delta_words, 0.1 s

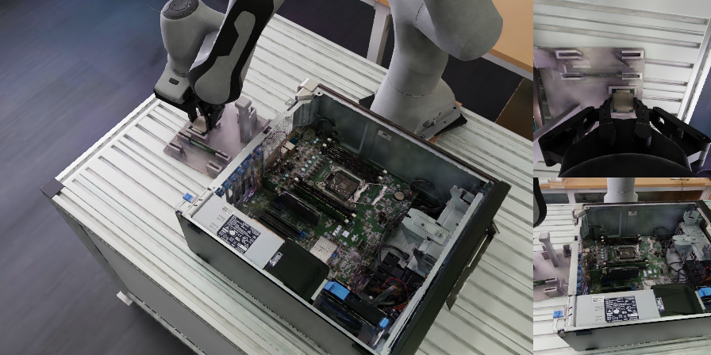R -153 912 722, 0 100 0, -86 0 52, 40. Camera 950, 0 85 52, 100 0 0

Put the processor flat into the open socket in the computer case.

R right 1 up 23 cw 1 close 40
